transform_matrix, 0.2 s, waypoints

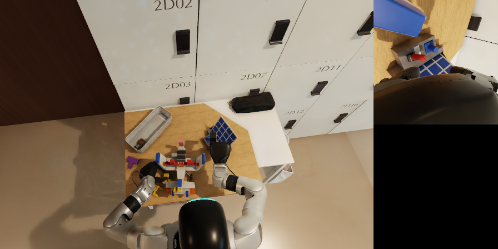R 398 -113 123, 71 5 -70, 68 23 70, 45, tips -31 56 132, -31 108 127, -56 43 54. L 286 116 47, -5 -64 -77, 99 10 -14, 15, tips 6 73 128, 2 93 130, 43 42 58. Camera -32 39 1115, 47 -3 -88, -7 -100 0
right matrix: -0.200 0.677 0.708 0.398 0.972 0.231 0.054 -0.113 -0.127 0.699 -0.704 0.123; gripper: 0.045; thumb: -0.031 0.056 0.132; index: -0.031 0.108 0.127; middle: -0.056 0.043 0.054
left matrix: -0.165 0.985 -0.049 0.286 0.766 0.097 -0.635 0.116 -0.621 -0.142 -0.771 0.047; gripper: 0.015; thumb: 0.006 0.073 0.128; index: 0.002 0.093 0.130; middle: 0.043 0.042 0.058

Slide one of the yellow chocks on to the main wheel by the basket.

right matrix: -0.199 0.676 0.710 0.398 0.972 0.231 0.052 -0.113 -0.129 0.700 -0.703 0.124; gripper: 0.049; index: -0.030 0.107 0.127
left matrix: -0.170 0.984 -0.056 0.285 0.763 0.095 -0.639 0.115 -0.624 -0.151 -0.767 0.046; gripper: 0.029; thumb: 0.006 0.071 0.129; index: 0.003 0.095 0.131
